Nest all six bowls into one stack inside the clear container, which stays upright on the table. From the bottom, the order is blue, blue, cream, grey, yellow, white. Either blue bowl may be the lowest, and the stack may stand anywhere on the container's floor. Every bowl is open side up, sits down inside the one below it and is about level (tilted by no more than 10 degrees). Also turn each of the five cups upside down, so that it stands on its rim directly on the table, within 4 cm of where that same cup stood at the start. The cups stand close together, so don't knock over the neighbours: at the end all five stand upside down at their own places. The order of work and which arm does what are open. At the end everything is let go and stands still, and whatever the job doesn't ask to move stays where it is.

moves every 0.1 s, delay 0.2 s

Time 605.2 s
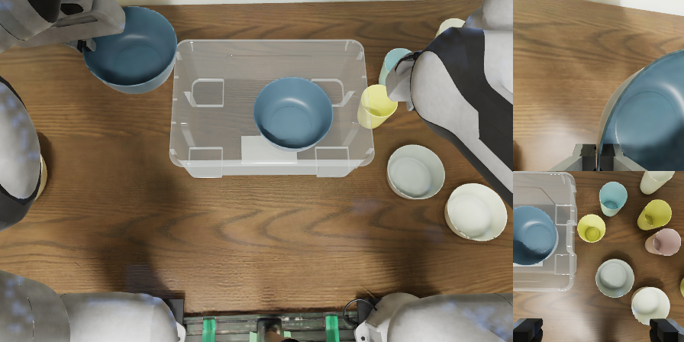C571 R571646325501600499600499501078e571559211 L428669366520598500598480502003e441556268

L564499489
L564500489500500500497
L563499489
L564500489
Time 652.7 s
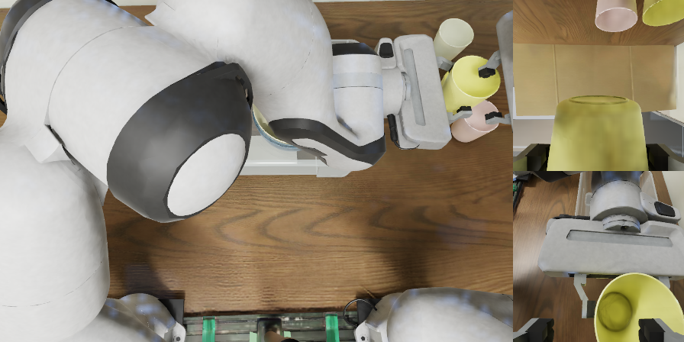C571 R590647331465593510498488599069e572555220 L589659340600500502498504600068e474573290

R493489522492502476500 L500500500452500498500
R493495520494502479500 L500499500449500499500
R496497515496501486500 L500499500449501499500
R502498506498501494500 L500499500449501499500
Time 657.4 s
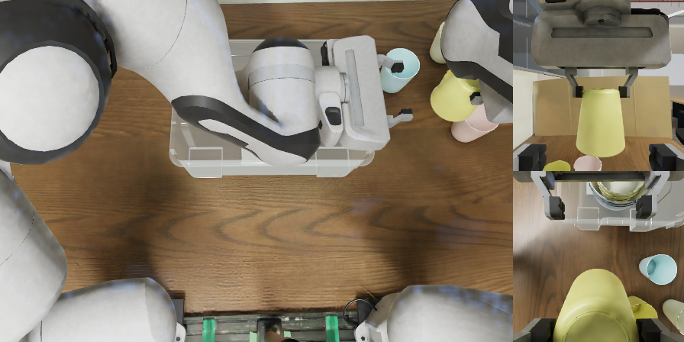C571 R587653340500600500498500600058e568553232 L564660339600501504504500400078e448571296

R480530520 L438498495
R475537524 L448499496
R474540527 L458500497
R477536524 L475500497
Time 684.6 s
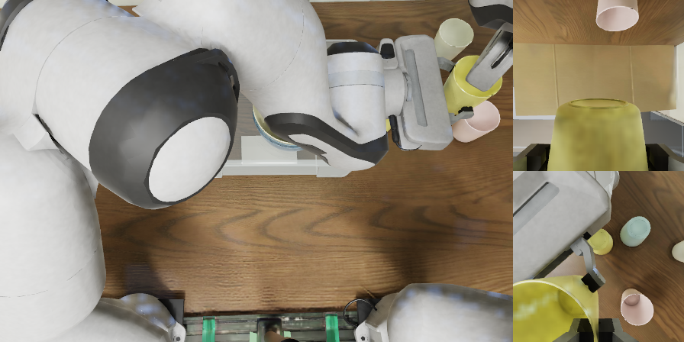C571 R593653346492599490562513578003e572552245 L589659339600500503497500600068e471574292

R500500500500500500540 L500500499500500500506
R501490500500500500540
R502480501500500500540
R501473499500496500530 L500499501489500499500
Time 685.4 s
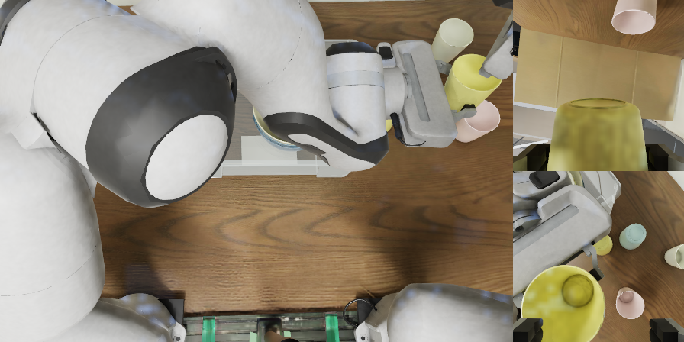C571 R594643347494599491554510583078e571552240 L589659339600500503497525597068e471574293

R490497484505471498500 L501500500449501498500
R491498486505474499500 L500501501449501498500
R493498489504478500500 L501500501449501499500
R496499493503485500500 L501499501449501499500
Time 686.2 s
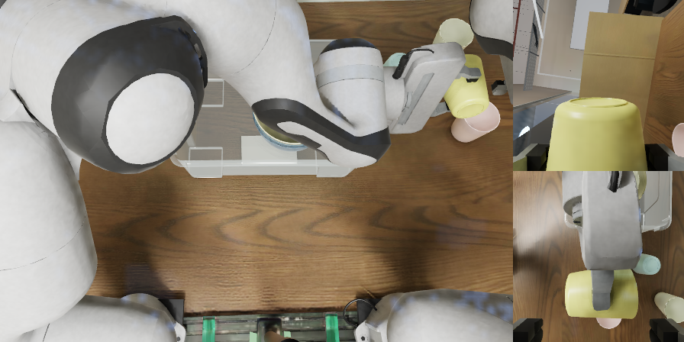C571 R588640339500600500498500600078e570554226 L589659339600500503501597476068e465577299

L501500501449501499500
L501500500449501499500
L501499501449501499500
R499509499 L500499501460500499500
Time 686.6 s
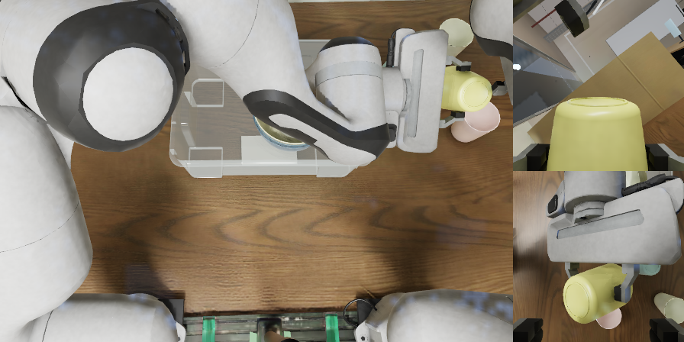C571 R588640339500600500498500600078e571554225 L589659339600500503503552415068e461580303

R500518499 L500500501471500499500
R500527501 L501500500486500499500
R500529502 L501500500497501500500
R500524501
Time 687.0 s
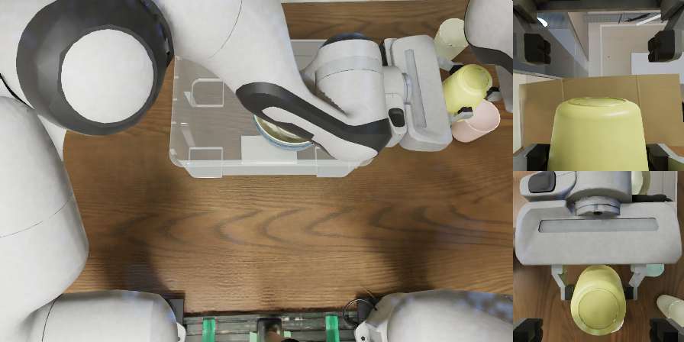C571 R588644339500600500498500600078e571554227 L589659339600500503503501400068e458582306

R500519501
R500509501
R500503501
hold
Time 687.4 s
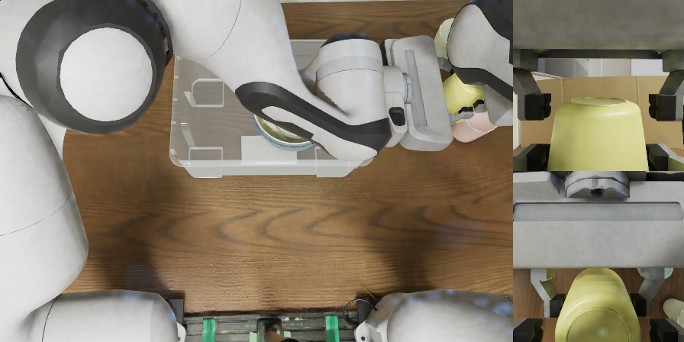C571 R588653339500600500498500600078e571553231 L589659339600500503503500400068e458583306

hold
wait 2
R500500500500500500495
R500500500500500500495
R500500500500500500493
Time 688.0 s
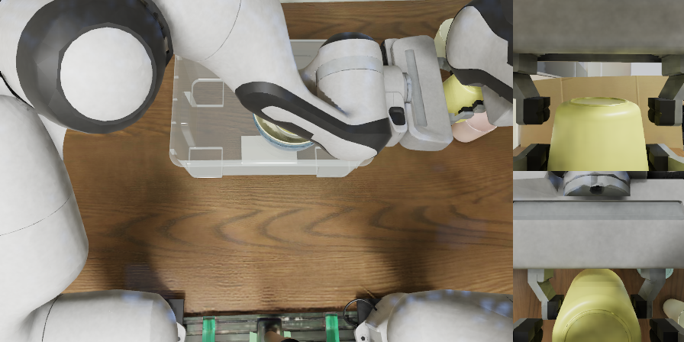C571 R588654339500600500498500600078e572553231 L589659339600500503503500400068e458583306

R500500500500500500493
R500500500500500500495
R500500500500500500493
R500500500500500500493
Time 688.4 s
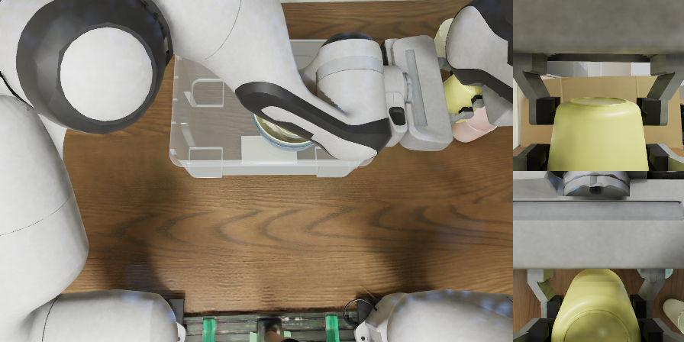C571 R588654339500600500498500600061e572553231 L589659339600500503503500400068e458583306

R500500500500500500493
R500500500500500500495
R500500500500500500495 L500500500500500500514
R500500500500500500506 L500500500500500500510
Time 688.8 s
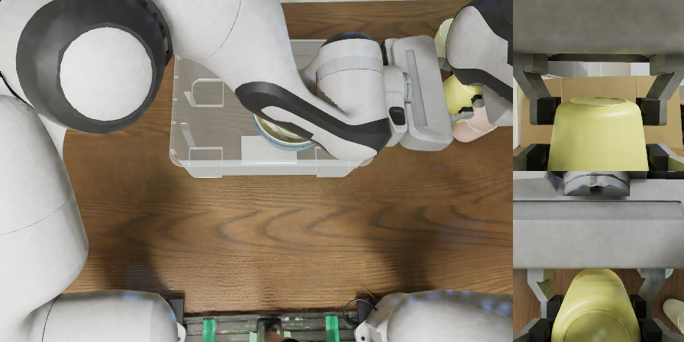C571 R588654339500600500498500600059e572553231 L589659339600500503503500400068e457583306

L489500500500500500508
L479501499
L460500498
L449498496
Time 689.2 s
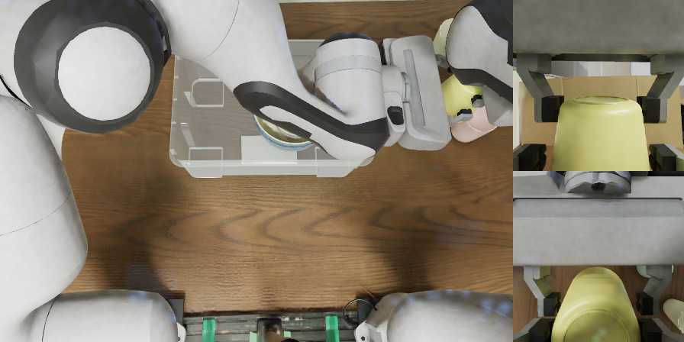C571 R588654339500600500498500600059e572553231 L589659339600500503503500400078e457583306

R504504506500501500500 L446498495
R508509511500503500500 L450498495
R516519522500506500500 L466499496
R520524528500508500500 L477499497
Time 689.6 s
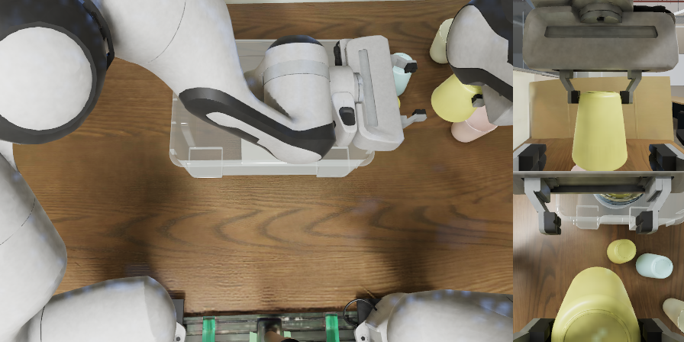C571 R588654339500600500499500600059e572553232 L570659339600500503503500400078e447575300

R526530537500510500500 L491499497
R528532541499512500500 L497499497e494501501
R529534543499512500500 L501499498e494503503
R528533541500511500500
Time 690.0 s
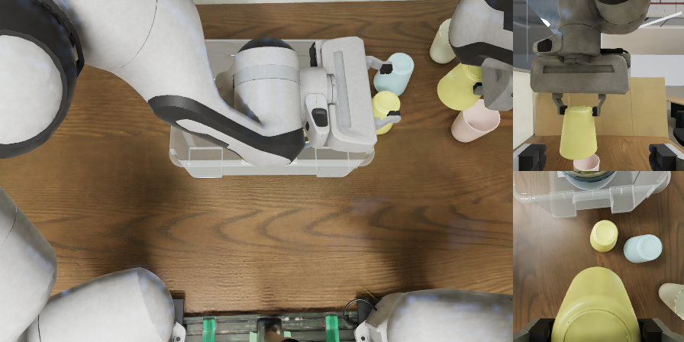C571 R596663350500600500510500599059e574553249 L559659338600500503503500400078e442571296

R523526534500509500500
R519521527500508500500
R511513518500506500500
R508509512500503500500
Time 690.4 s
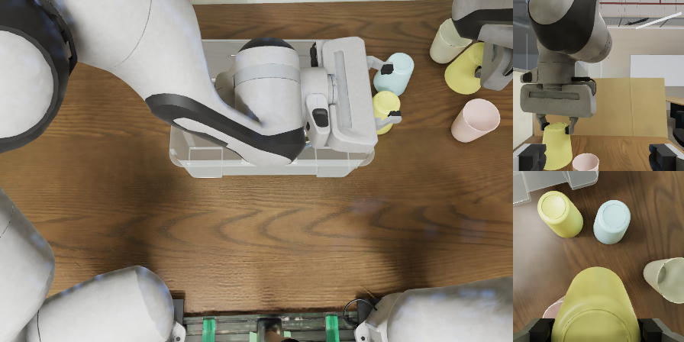C571 R609677367501600499528501596059e578559274 L560659338600500503503500400078e441572297

R503505505
R501501503
hold
hold
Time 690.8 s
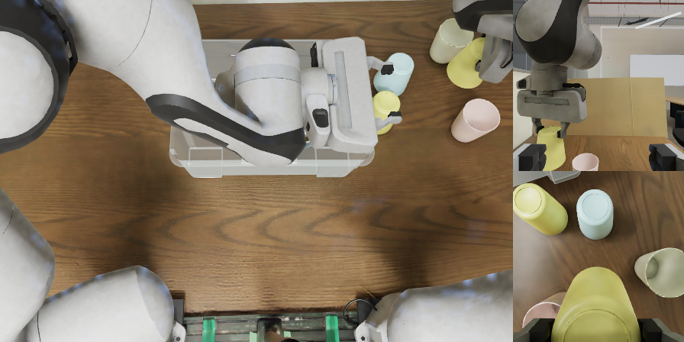C571 R612680371501600499532501595059e579562280 L560659338600500503503500400078e441572297

hold
R500511500
R499522500
R500540500
R499548501501500501500
R500544501
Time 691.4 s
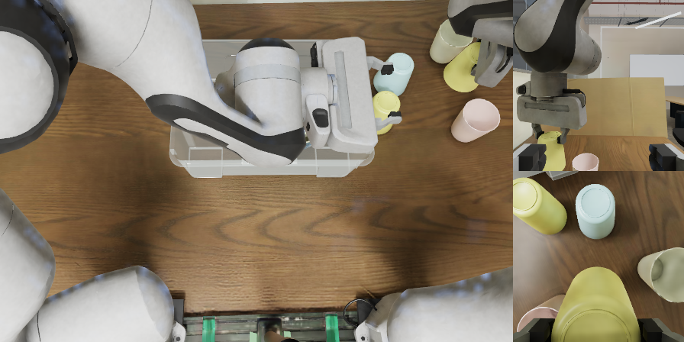C571 R611684371501600499532501595059e580563282 L560659338600500503503500400078e441572297

R500535502
R500522502
R500517502
R501509501
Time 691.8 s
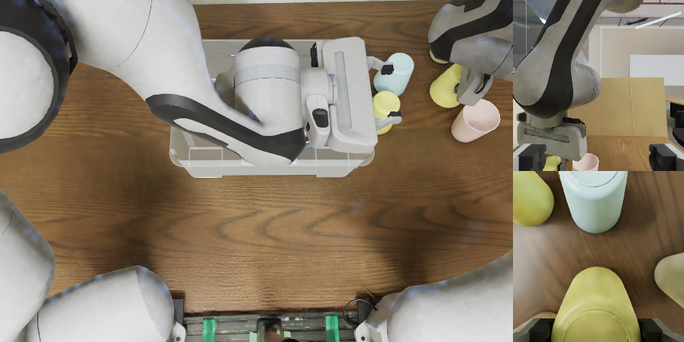C571 R611702371500600499532501595059e582570293 L560659338600500503503500400078e441572297

R501503501
hold
hold
hold
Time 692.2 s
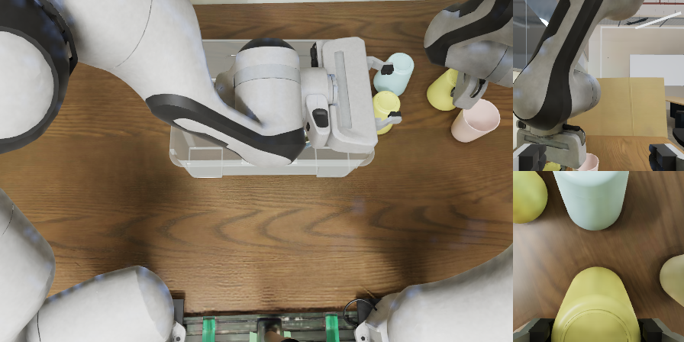C571 R611706371500600499532501595059e583573296 L560659338600500503503500400078e441572297

hold
R500500500500501500514
R500500500500501500511
R500489500500500500508
R500478500
R496472503
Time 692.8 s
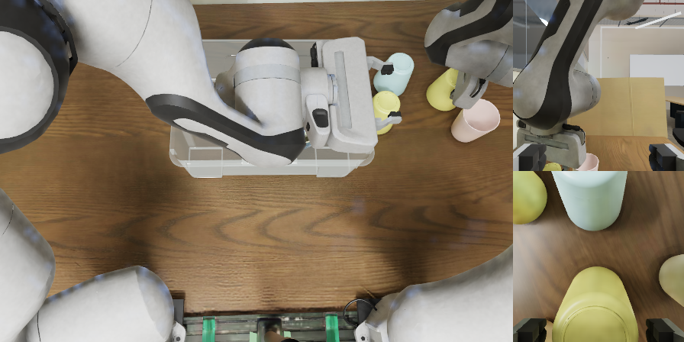C571 R611706371500600499533501595073e583573296 L560659338600500503503500400078e441572297

R494477505498500500500
R502487496495500501500
R514491485493501501500
R527494471494501501500
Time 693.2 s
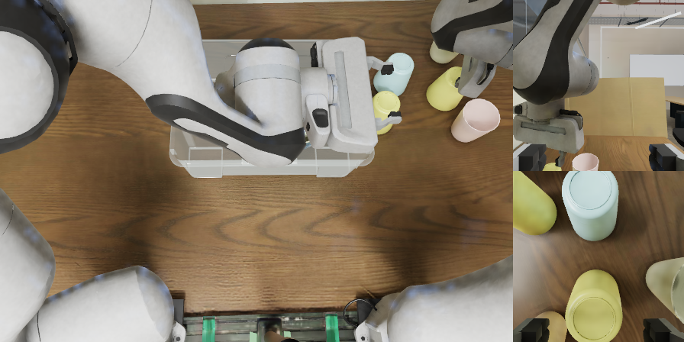C571 R610697373499600499532501595069e581568290 L560659338600500503503500400078e441572297

R529497466495500501500
R522501472497499501500
R516500481498500501500
R505499493
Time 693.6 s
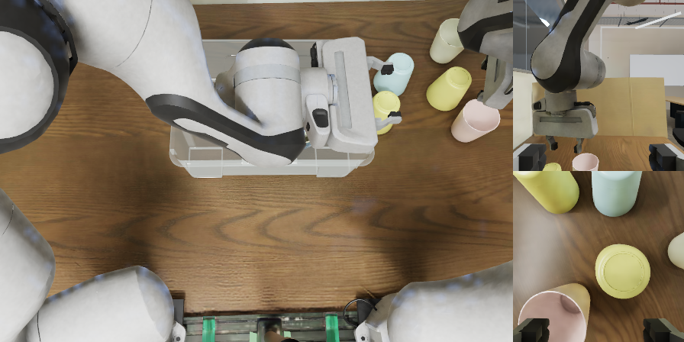C571 R619694361497599490532511594069e584566286 L560659338600500503503500400078e441572297

R501499497
hold
hold
hold
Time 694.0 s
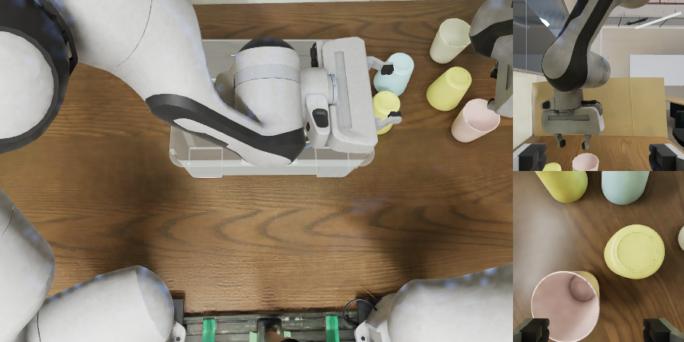C571 R622694358496599489532512594069e585565285 L560659338600500503503500400078e441572297

R500500500500500499462
R500500500500500499462
R500508499500500500476
R500516498
R500525499500499500511
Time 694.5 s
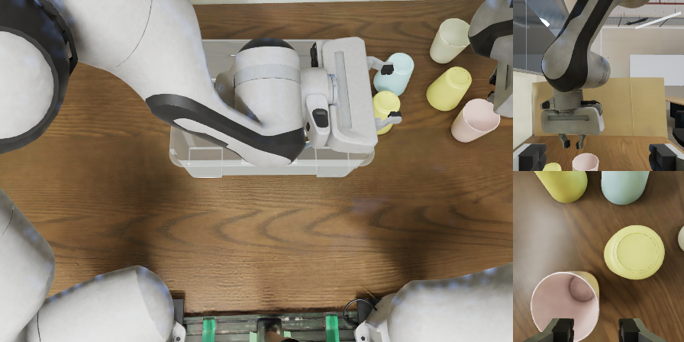C571 R622694358496599488532512594026e585566285 L560659338600500503503500400078e441572297

R499527500
R498521500
R500516500
R500507500
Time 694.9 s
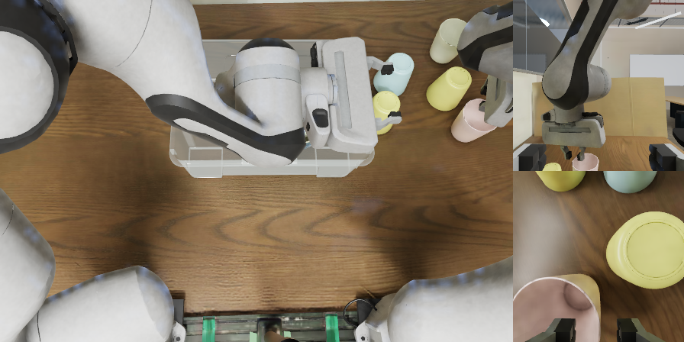C571 R621704357496599488532513594030e586569290 L560659338600500503503500400078e441572297

R500503501
hold
hold
hold
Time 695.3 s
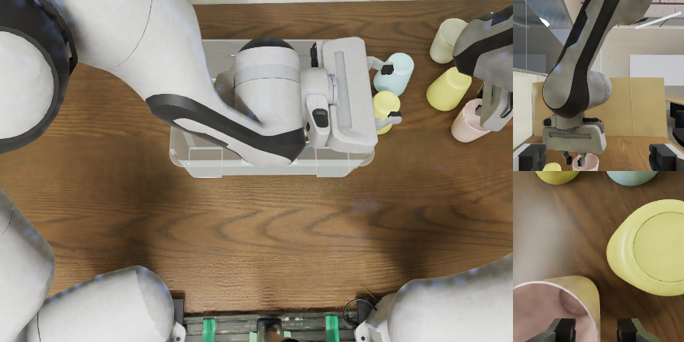C571 R621707357496599488532512594030e587571292 L560659338600500503503500400078e441572297

hold
R500500501500500500470
R500500500500500500470
R500500500499500500486
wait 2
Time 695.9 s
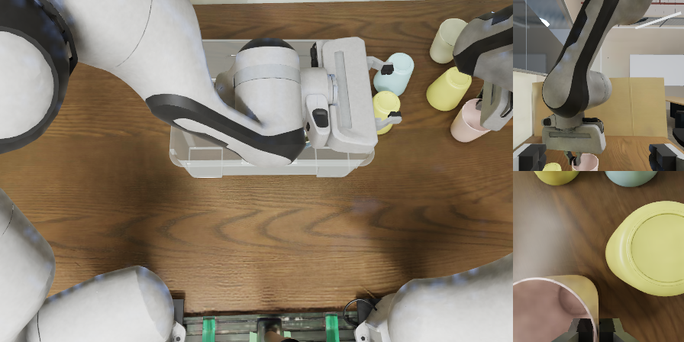C571 R621706357496599488532512594004e587571292 L560659338600500503503500400078e441572297

hold
R496493499 L511501502
R492486498 L522502503
R483472494 L529504504
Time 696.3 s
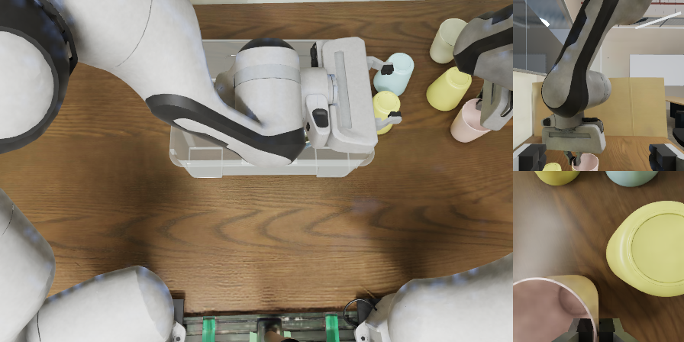C571 R621706357496599488532513594004e586570291 L560659338600500502502500400078e441572297

R479463492 L526504505
R473453490 L512502504
R470447489 L504501503
R468444487
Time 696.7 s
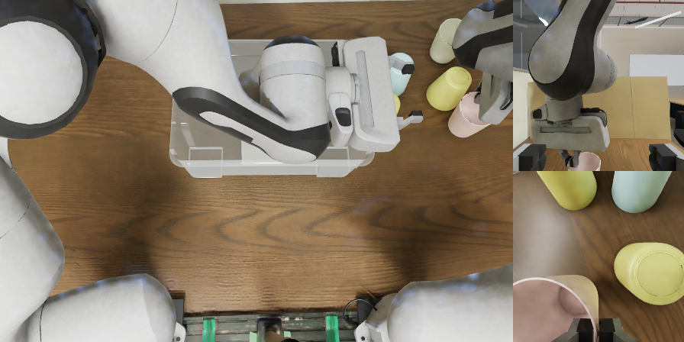C571 R614695356496599488532513594004e582564282 L569659339600500502502500400078e445576301

R468444487
R470448488
R471450490 Le496504504
R476459491 Le495504504
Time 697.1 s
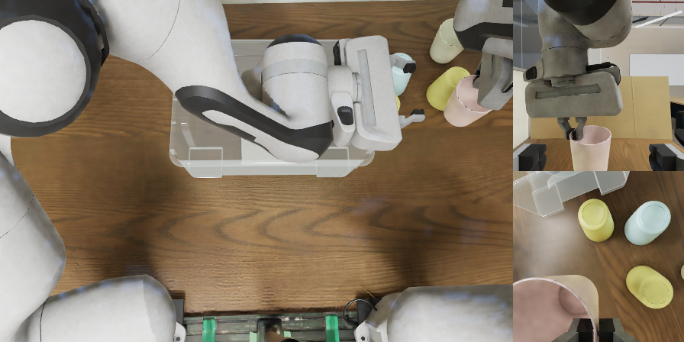C571 R601672351496599488532513594004e576555263 L570660339600500502502500400078e445576302

R480467492
R488481495
R492488497
R497495499
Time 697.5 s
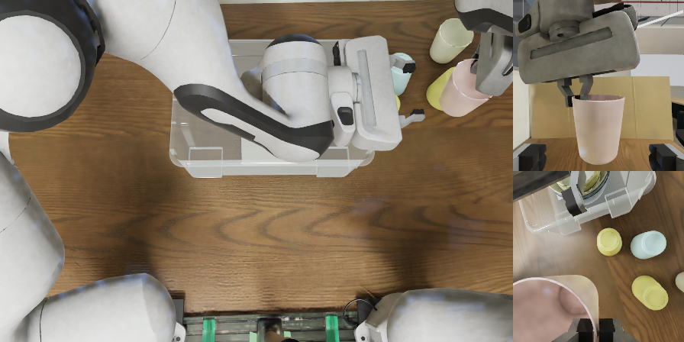C571 R593656349496599488532513594004e573553249 L570660339600500503503500400078e444577303

R499498499
hold
hold
hold
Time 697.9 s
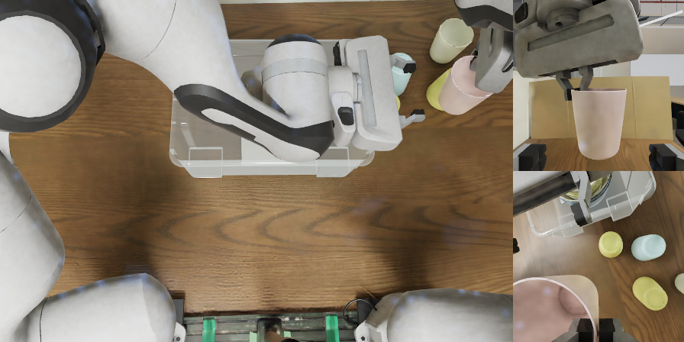C571 R591653348497599488532513594004e573552247 L570660339600500503503500400078e444577303

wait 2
L508500500
L517500500
L530501500
L535503501
L533503502
L528502503
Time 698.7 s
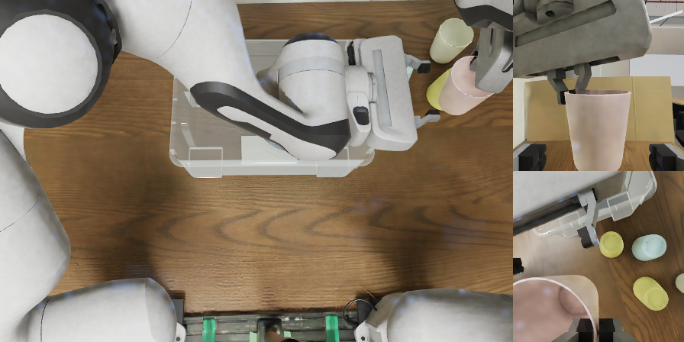C571 R591653348496599487532513594004e573552247 L578659339600500502502500400078e448580305

L522501503
L519502501
L510502501
L503502501
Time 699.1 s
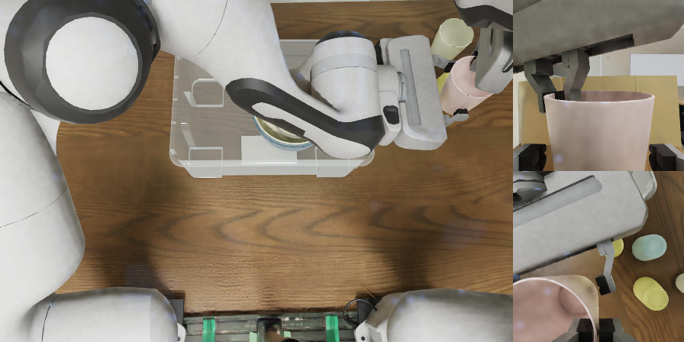C571 R591653348496599487532513594004e573552247 L588660339600500502502500400078e455585308

hold
hold
hold
hold
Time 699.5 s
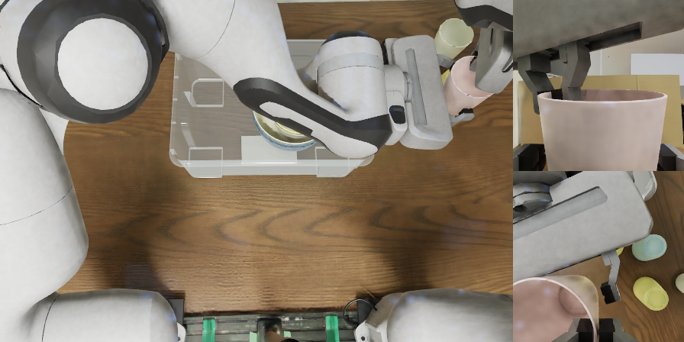C571 R591653348496599487532513594004e573552247 L590660340600500502502500400078e456586309

L500500499500499499495
L500500500500499499495
L500500500500500500493
L500500501500500500493
L500500500500500500495
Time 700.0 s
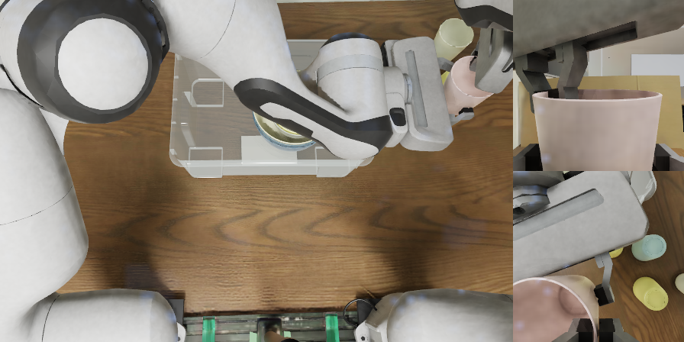C571 R591653348496599488532513594004e573552247 L590660339600500503503500400070e456586309

L500500501500500500493
L500500501500500500495
R500499499500500500540 L500500501500500500495
R500499499500500500540 L500500501500500500506
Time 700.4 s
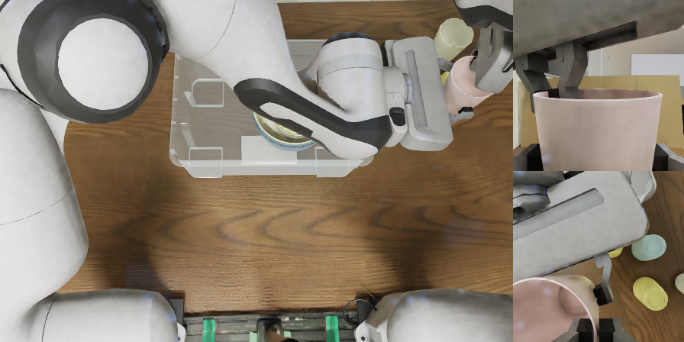C571 R591653348496599488532513594004e573552247 L590660339600500503503500400068e456586309

R500488501500500500540
R501477504501500500540
R499469500502495499529 L500500498511500501500
R497470494503489499517 L500500499522500501500
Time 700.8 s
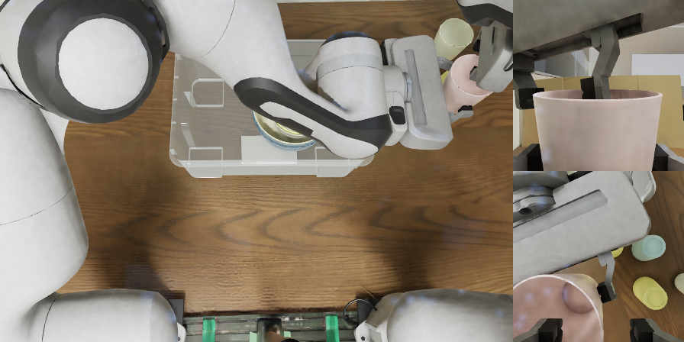C571 R591651348496599488532513594055e572552245 L590660340600500503503500400068e457586309

R492483484506483498500 L500500499537500501500
R490491479508479498500 L500500500548500501500
R491499481507483499500 L500500500551499501500
R494499487505488500500 L500500500551499501500
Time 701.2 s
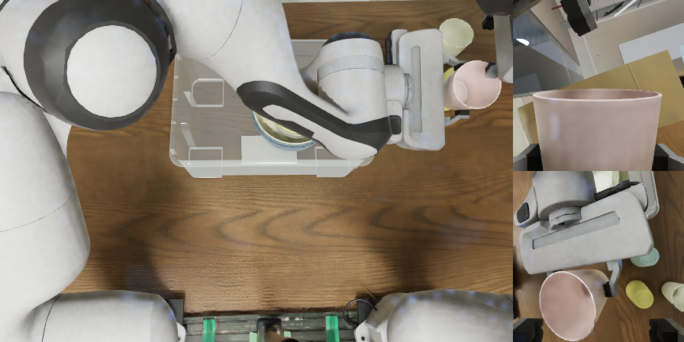C571 R589640346499600492517508598078e572552237 L590660340600500502502533406068e458584307

R500499497503494500500 L500500499552499501500
L499501499552499501500
L499500500551499501500
L499500500551499501500
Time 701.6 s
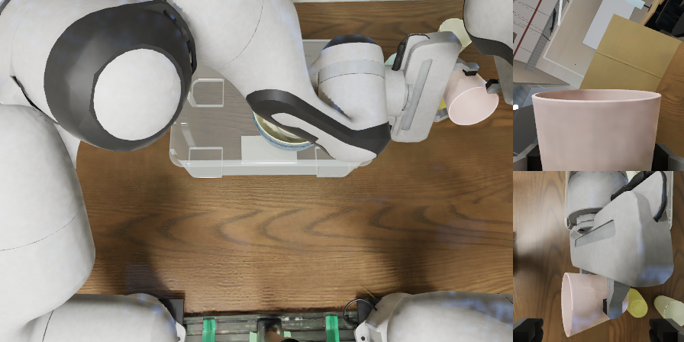C571 R586640340500600500498500600078e572554226 L590660340600500502501594466068e463580302

L500500500551499501500
L500500499551499501500
L499500500551499501500
L499499500552499501500
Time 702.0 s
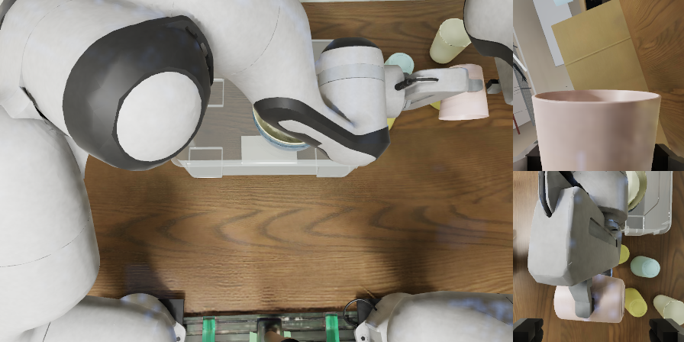C571 R586640340500600500498500600078e572554226 L590660340600500502499594533068e466578299

L499500500551499501500
L500500499551499501500
R500509500 L499500500540499501500
R500518500 L499499500528499500500
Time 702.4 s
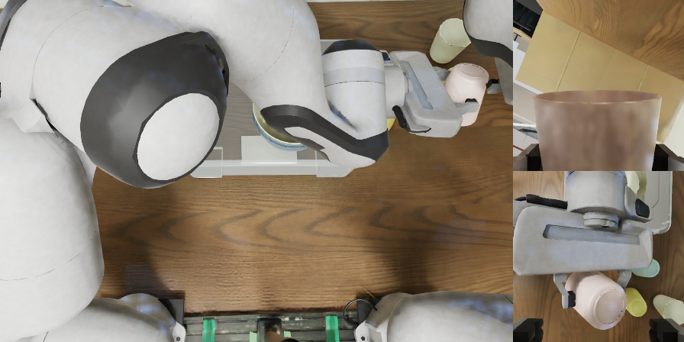C571 R586640340501600500498500600078e572554226 L590660340600500502498534594068e469576296

R500527500 L499499500514500500500
R500528500 L499499501504500500500
R500523500
R500518500
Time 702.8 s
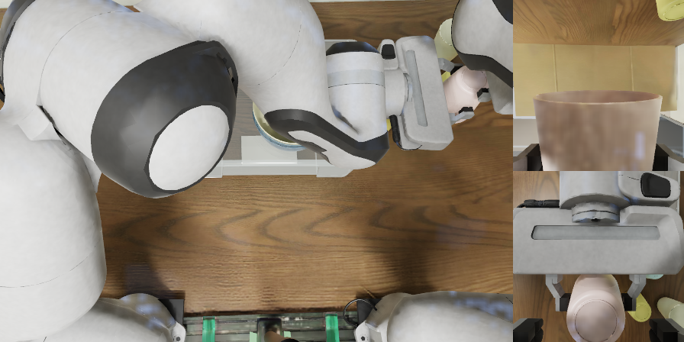C571 R586648340501600500498500600078e572553229 L590660340600500502498500600068e471575294

R500508500
hold
hold
hold
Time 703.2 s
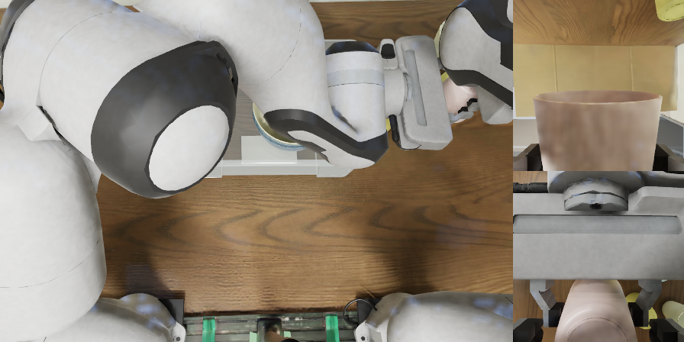C571 R586654340501600500498500600078e572553232 L590660340600500502498500600068e471575294

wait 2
R503502500500500500495
R506504500500500500495
R505503500500500500493
R502502501500500500493
R500501501500500500493
